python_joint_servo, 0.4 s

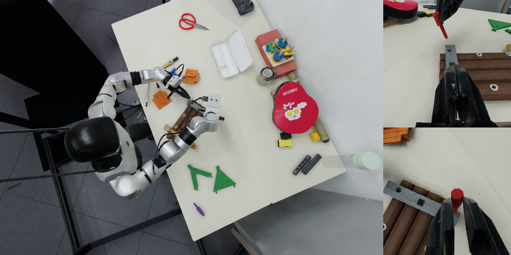R joints -90 4 4 66 -26 48 55, 424 51 114, 33 52 -79, 86 -51 2, 11. L joints -29 57 -31 24 -54 -13 -53, 345 147 92, 50 -85 -17, -86 -51 0, 0. Camera 240 -160 1040, 7 17 -98, 93 -37 0
right.servo_j([-1.577, 0.073, 0.067, 1.151, -0.462, 0.836, 0.952])
right.gripper.move(0.011)
left.servo_j([-0.502, 0.987, -0.539, 0.424, -0.935, -0.220, -0.924])
left.gripper.move(0.000)

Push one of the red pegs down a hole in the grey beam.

right.servo_j([-1.534, 0.095, 0.003, 1.065, -0.304, 1.008, 0.758])
right.gripper.move(0.000)
